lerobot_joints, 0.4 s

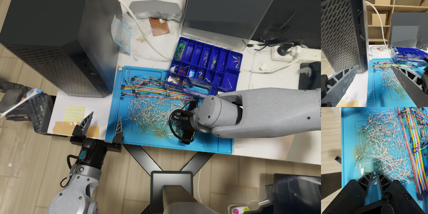R joints 4 -61 -37 -114 89 35 -10, 304 21 12, 8 34 -94, 97 -23 1, 6. L joints 156 -71 -110 -141 -25 3 -6, 298 250 135, 95 -14 -27, -14 -99 1, 83. Camera 167 90 743, 27 -1 -96, 2 -100 1
{"right_j1.pos": 3.9, "right_j2.pos": -60.6, "right_j3.pos": -36.9, "right_j4.pos": -113.6, "right_j5.pos": 89.2, "right_j6.pos": 35.3, "right_j7.pos": -9.9, "right_grip.pos": 7, "left_j1.pos": 156.5, "left_j2.pos": -71.2, "left_j3.pos": -110.1, "left_j4.pos": -141.1, "left_j5.pos": -25.1, "left_j6.pos": 3.3, "left_j7.pos": -5.9, "left_grip.pos": 100}

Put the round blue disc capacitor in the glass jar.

{"right_j1.pos": 7.4, "right_j2.pos": -58.8, "right_j3.pos": -35.3, "right_j4.pos": -116.6, "right_j5.pos": 92.1, "right_j6.pos": 38.3, "right_j7.pos": -9.3, "right_grip.pos": 1, "left_j1.pos": 156.5, "left_j2.pos": -71.2, "left_j3.pos": -110.1, "left_j4.pos": -141.1, "left_j5.pos": -25.1, "left_j6.pos": 3.3, "left_j7.pos": -5.9, "left_grip.pos": 100}
